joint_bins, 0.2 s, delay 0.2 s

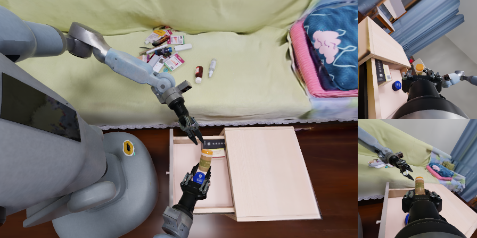R joints -40 13 -47 118 30 13 20, 393 -152 452, 73 58 -37, 68 -66 32, 42. L joints 32 -49 30 -86 -86 23 39, 410 -68 474, 12 -99 -8, -53 -13 84, 72. Camera 276 -199 1082, 14 38 -91, 93 -37 -1

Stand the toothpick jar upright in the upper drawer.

128 128 128 129 128 127 129 0 127 124 129 129 128 128 125 175
